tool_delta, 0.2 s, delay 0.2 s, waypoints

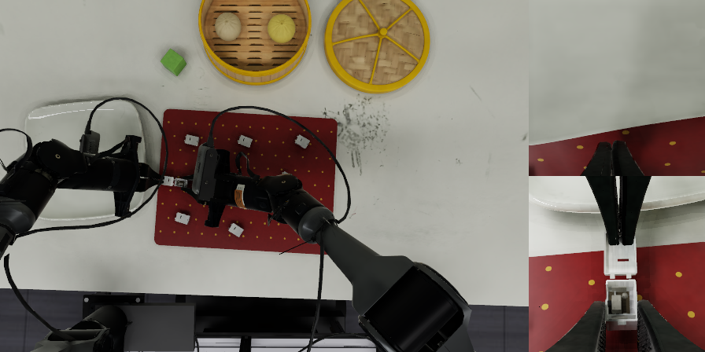R -144 671 18, -84 52 12, 14 1 99, 15. L -208 666 27, 44 90 -4, 12 -1 99, 0. Camera 696, 1 100 5, 100 -1 0

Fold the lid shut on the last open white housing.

R495499503500501499491 L485501495501510502500
